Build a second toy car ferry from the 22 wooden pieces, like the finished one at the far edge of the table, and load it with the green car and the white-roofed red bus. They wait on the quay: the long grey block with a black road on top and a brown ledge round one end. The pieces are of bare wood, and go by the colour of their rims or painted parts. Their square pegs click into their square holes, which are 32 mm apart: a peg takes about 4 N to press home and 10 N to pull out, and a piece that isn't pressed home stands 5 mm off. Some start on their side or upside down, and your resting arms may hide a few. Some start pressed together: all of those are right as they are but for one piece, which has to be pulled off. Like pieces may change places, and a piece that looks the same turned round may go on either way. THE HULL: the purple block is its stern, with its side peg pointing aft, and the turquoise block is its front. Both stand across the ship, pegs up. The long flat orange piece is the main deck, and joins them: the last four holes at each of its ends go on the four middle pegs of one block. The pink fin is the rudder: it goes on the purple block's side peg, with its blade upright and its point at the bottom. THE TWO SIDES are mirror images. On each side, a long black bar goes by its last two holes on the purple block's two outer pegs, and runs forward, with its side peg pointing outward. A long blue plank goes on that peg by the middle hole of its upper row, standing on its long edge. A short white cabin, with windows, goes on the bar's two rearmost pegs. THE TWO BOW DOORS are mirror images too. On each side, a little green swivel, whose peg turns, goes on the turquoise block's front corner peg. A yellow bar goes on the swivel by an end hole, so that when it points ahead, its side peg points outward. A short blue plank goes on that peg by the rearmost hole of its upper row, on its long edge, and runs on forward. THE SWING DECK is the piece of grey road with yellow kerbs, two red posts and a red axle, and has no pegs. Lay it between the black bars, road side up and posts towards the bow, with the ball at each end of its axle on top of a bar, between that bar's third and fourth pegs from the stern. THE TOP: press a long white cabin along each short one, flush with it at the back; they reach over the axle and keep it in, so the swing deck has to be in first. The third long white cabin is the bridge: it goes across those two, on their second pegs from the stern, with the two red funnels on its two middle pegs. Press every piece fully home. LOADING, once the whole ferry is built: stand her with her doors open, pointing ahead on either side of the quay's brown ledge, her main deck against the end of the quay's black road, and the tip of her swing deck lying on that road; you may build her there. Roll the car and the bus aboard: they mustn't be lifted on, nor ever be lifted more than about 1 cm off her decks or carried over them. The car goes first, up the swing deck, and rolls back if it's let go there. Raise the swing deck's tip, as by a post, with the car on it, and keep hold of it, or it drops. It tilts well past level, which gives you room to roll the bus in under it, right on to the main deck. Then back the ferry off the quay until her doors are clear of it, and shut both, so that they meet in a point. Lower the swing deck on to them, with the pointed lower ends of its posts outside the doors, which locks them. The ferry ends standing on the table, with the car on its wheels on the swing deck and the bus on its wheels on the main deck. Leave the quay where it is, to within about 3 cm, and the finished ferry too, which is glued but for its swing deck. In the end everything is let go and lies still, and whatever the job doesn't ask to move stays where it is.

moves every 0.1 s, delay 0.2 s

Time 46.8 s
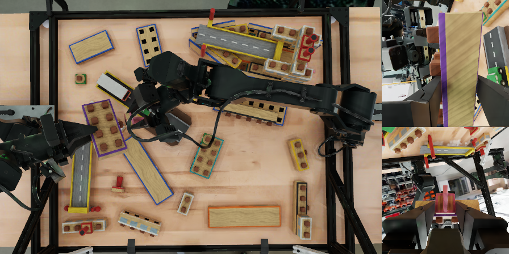C589 R468659257420540455537474411031 L452650252587541528471588463032

R500495499
R500496499
R500497499
R500498500
hold
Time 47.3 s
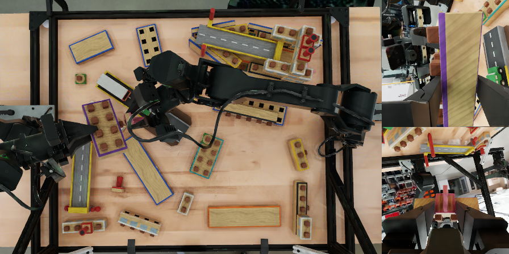C589 R468658257420539455537475411031 L452651252587541528470588463032

hold
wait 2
R499500500501500501490
R497500500501499501490
R498501499
hold
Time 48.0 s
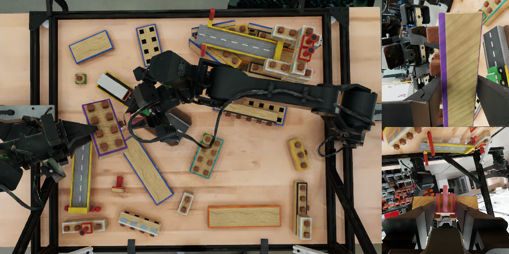C589 R467657256419538455538476411031 L452651252587541528470588463032

hold
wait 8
R498499499
R497499499
R496498499
R496497499
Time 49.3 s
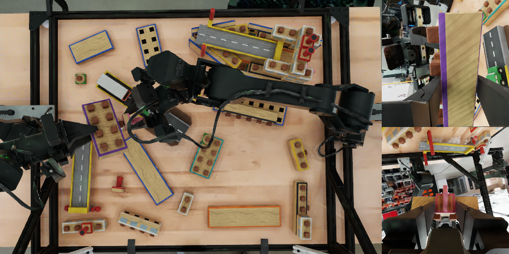C589 R467657256420538454539476411031 L452651252587541528470588463032

R497498499
R498499500
R499499500
hold
R499498499
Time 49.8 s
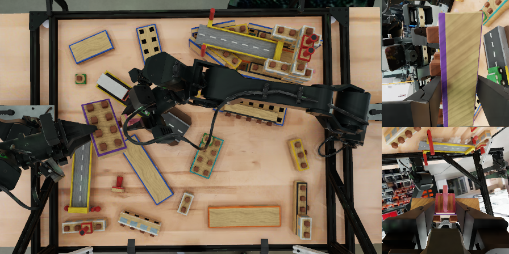C589 R466657256420539455539476411031 L452650252587540528471588463032

R498497499
R497497499
R496497500
R496497500
R498497499
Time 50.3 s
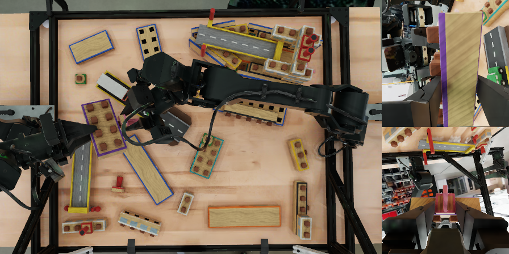C589 R465657255420539454539476411031 L452650252587541528471588463032

R499498500
hold
hold
R499497499
R500498500
hold
R500498501
hold
hold
R500501500
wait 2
R500501499
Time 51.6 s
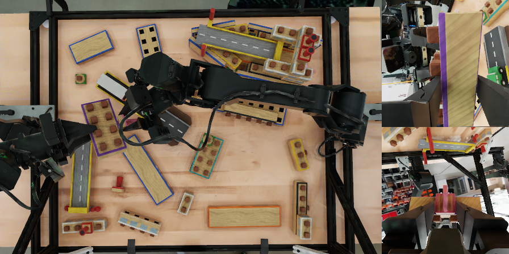C589 R464657255420539454539476411031 L452650252587540528471588463032

hold
R501500498
hold
hold
R500500500
R500499499
